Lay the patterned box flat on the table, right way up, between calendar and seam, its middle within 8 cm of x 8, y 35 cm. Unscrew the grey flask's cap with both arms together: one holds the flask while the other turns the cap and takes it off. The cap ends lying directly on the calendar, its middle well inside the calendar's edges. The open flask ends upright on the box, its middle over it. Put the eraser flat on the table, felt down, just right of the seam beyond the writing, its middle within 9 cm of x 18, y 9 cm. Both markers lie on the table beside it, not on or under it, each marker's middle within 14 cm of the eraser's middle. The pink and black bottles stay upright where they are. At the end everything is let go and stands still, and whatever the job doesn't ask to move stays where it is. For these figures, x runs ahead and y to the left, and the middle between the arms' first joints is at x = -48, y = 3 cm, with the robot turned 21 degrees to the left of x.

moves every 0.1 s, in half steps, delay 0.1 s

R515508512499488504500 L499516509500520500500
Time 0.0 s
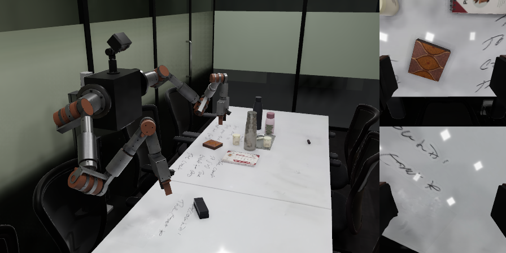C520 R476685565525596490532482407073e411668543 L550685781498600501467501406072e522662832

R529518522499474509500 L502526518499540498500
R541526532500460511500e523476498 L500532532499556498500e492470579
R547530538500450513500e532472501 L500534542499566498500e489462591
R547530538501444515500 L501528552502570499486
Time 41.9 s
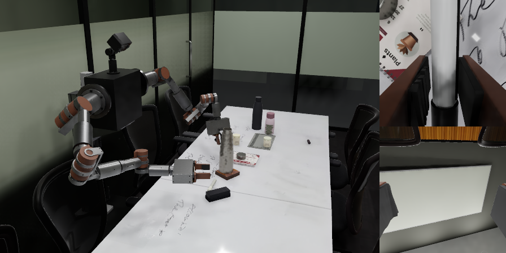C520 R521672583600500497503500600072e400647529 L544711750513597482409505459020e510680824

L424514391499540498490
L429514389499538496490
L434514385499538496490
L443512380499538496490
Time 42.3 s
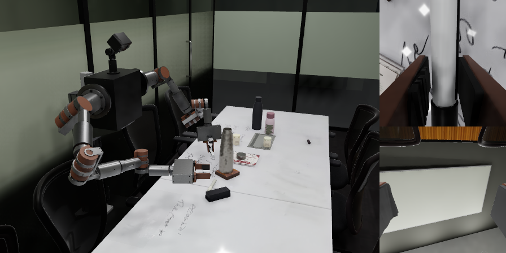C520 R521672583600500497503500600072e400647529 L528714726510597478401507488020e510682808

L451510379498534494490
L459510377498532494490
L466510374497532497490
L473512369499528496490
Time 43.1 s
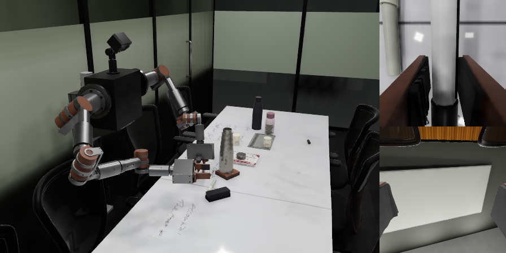C520 R521672583600500497503500600072e400647529 L514721671505596472406513530020e504671766

L494524398
L494530422
L500534445
L500534468
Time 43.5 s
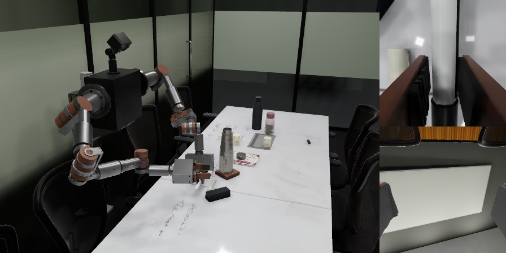C520 R521672583600500497503500600072e400647529 L513727652504596472406513532020e496661749

L500532487
L498520494
L497512499
L500504500500502500514
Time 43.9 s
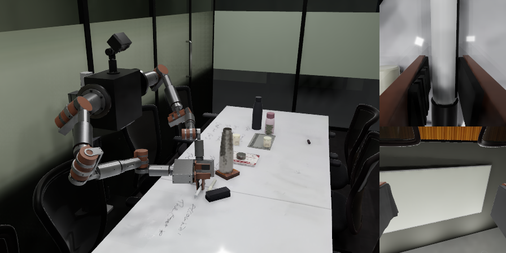C520 R521672583600500497503500600072e400647529 L513732648504596472406513531020e493659744

L500498500500502500512
L500498500500500500507
hold
hold
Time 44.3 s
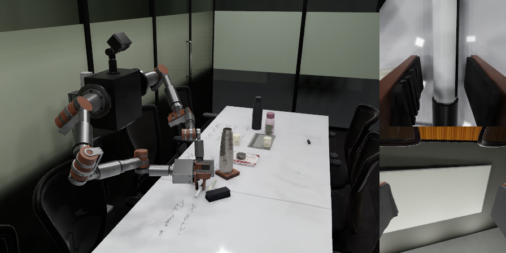C520 R521672583600500497503500600072e400647529 L513732648504596472406514532031e493659745

hold
L500484506
L498468511
L495452521
L493442530
L487434543
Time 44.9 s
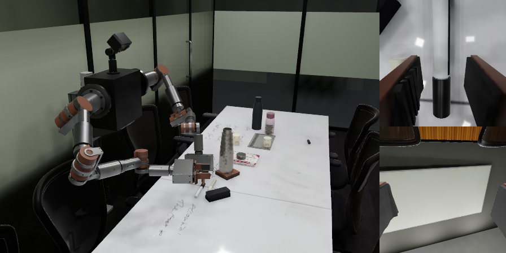C520 R521672583600500497503500600072e400647529 L512723651504596472406514533031e496660748

L484432552
L483438548
L486448545e529506534
L490464533e522502526
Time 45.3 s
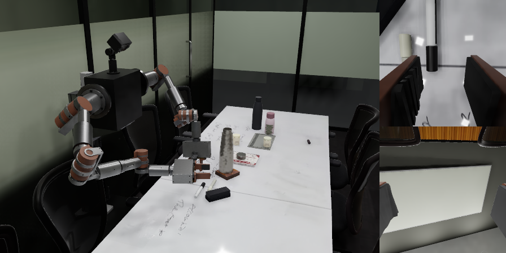C520 R521672583600500497503500600072e400647529 L509710662504596472406513532031e501664755

L497478520
L497490510
hold
hold
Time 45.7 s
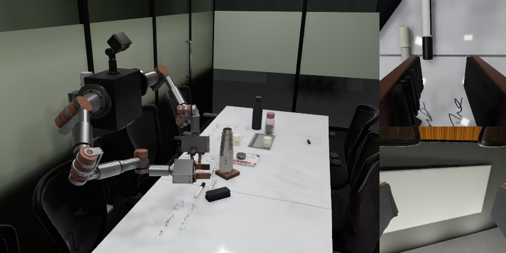C520 R521672583600500497503500600072e400647529 L507705666504596472406514533031e504664758

hold
hold
hold
hold
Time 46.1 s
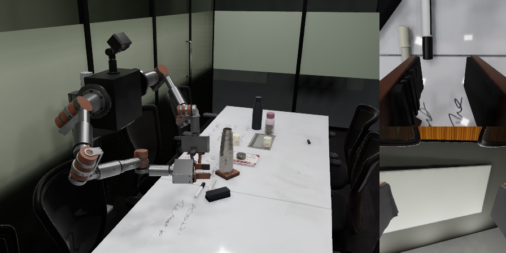C520 R521672583600500497503500600072e400647529 L507705666504596472406514533031e504664758

hold
hold
hold
hold
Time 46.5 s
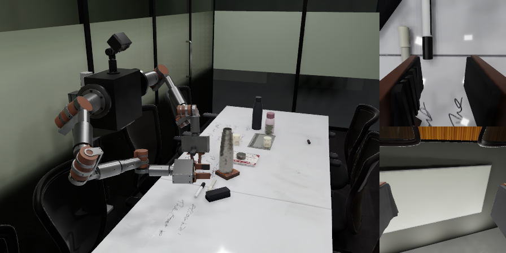C520 R521672583600500497503500600072e400647529 L507705666504596472406514533031e504664758

hold
hold
hold
hold
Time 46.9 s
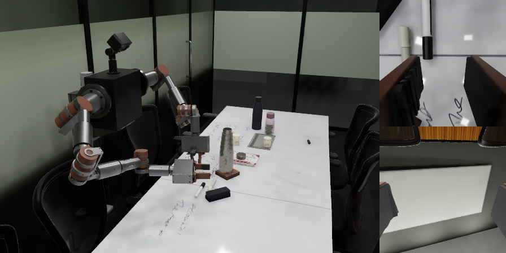C520 R521672583600500497503500600072e400647529 L507705666504596472406514533031e504664758

done
